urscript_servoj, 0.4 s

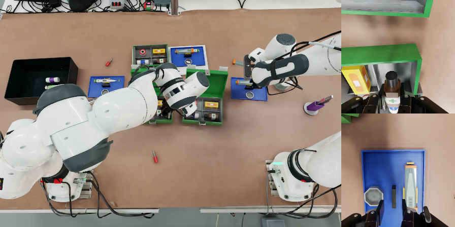R joints 35 8 -18 -148 6 156 -72, 423 -405 62, 0 0 -100, 100 -9 0, 33. L joints -91 41 30 -101 -9 109 35, 269 83 52, -6 49 -87, -100 1 8, 27. Camera -99 25 1034, 35 1 -94, 0 -100 -1
servoj([0.6095, 0.1375, -0.3174, -2.5891, 0.0966, 2.7273, -1.2618]) # right
rq_move(160) # right
servoj([-1.5814, 0.7226, 0.5289, -1.7705, -0.1526, 1.9084, 0.6110]) # left
rq_move(180) # left

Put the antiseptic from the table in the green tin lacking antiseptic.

rq_move(158) # right
servoj([-1.5651, 0.7453, 0.5105, -1.7768, -0.1808, 1.9554, 0.6112]) # left
rq_move(255) # left
